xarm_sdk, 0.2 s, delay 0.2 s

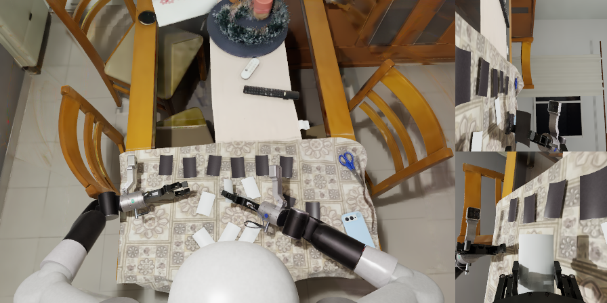R 397 -9 90, 48 73 -48, 11 -59 -80, 47. L 413 144 113, 25 -97 0, 0 0 100, 69. Camera 75 1 1243, 38 0 -92, 0 -100 0
right.set_servo_cartesian([396.9, -9.2, 89.9, -121.0, -21.5, -21.1])
right.set_gripper_position(582)
left.set_servo_cartesian([413.5, 144.2, 112.8, 89.9, 0.2, 14.6])
left.set_gripper_position(840)

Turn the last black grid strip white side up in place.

right.set_servo_cartesian([396.3, -1.7, 78.4, -137.0, -28.5, -11.0])
right.set_gripper_position(518)
left.set_servo_cartesian([413.3, 166.8, 113.1, 90.1, 0.0, 14.8])
left.set_gripper_position(846)
